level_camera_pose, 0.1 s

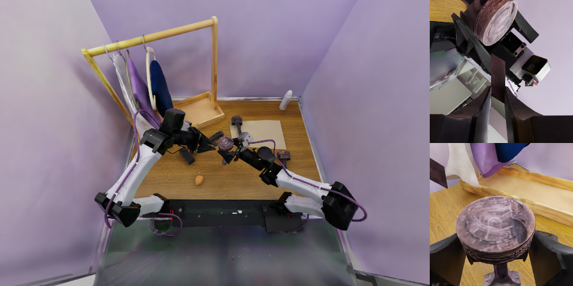R 44 729 392, -82 -5 57, 57 1 82, 70. L -9 636 343, 80 56 20, 36 -72 59, 16. Camera 976, 0 87 49, 100 0 0
R511682348418495557557501582070 L498659336580556520536428559016

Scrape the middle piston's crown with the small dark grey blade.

R511682348418494557557501582030 L499661340580556521535427559000
